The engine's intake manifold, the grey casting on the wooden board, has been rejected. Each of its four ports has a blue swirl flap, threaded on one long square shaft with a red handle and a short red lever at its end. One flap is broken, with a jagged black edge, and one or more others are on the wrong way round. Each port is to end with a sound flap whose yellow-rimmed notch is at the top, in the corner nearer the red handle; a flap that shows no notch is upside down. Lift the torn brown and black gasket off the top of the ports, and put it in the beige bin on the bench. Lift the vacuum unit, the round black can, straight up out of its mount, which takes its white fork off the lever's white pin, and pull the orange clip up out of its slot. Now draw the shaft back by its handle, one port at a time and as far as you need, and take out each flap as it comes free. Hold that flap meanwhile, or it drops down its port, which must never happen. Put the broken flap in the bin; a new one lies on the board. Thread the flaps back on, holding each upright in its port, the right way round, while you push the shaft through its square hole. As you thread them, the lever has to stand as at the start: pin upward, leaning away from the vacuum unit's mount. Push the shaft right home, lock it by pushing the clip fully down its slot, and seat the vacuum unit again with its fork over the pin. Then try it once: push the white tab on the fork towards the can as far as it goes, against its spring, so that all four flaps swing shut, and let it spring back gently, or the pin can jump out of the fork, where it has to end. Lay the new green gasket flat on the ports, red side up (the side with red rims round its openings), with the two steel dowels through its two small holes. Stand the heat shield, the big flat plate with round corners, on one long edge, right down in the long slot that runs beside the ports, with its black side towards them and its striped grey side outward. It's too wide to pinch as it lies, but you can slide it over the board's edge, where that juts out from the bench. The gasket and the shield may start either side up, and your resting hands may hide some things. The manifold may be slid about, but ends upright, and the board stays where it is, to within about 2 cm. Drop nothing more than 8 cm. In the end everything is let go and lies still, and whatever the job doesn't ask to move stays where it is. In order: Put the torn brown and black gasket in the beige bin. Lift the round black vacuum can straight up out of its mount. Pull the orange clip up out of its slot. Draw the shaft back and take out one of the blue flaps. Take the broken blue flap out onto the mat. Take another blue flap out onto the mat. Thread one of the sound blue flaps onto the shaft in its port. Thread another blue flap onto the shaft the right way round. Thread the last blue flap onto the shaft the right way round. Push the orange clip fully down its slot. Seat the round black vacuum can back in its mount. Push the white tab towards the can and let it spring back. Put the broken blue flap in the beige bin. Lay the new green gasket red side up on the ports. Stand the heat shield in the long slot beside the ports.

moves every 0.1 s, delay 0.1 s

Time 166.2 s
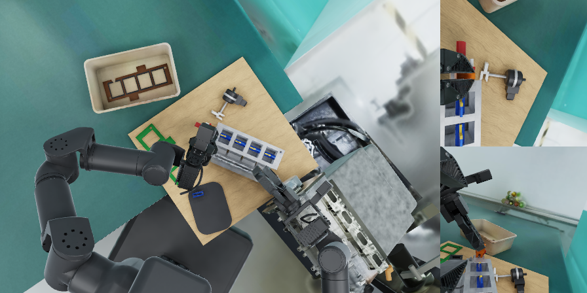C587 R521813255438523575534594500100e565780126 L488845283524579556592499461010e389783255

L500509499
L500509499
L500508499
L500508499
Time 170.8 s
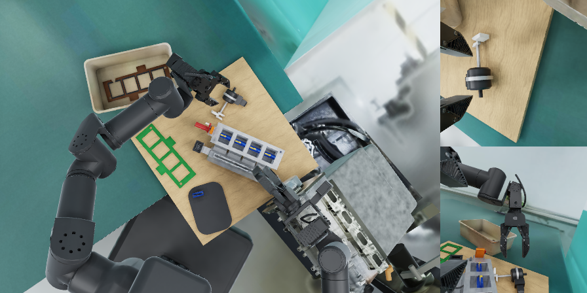C587 R521813255438523575534594500100e565780126 L497857314541591492558481579060e412783259

L505504505495494498500
L505503505496494497500
L503501504498496498500
L501500502e505503497
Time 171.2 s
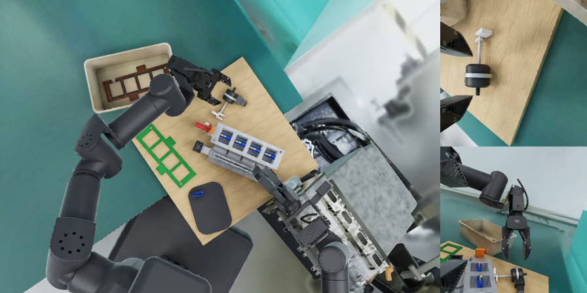C587 R521813255438523575534594500100e565780126 L499859315545589490550484585060e415783258

Le504503497
hold
hold
hold
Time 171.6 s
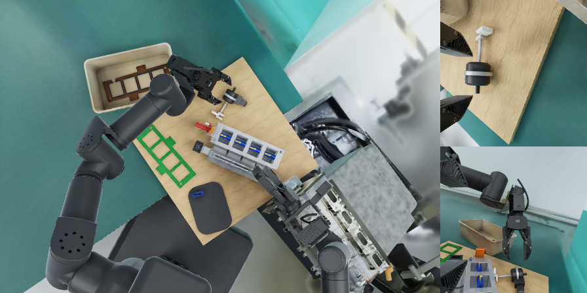C587 R521813255438523575534594500100e565780126 L499858316545589490549484585060e416784258

hold
L503508498502500499500
L505514497503500498500
L505515495502500498500
L502509498
L503507499
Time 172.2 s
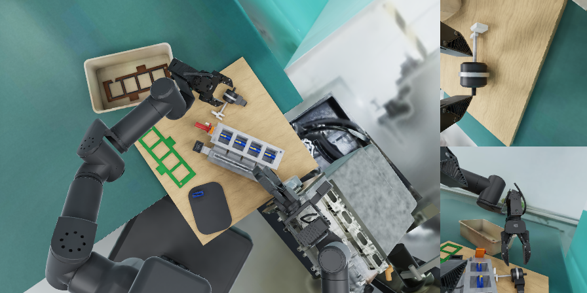C587 R521813255438523575534594500100e565780126 L501862315547588493549481585060e416786256

L504507500
L505506500
L504505501
L505505501
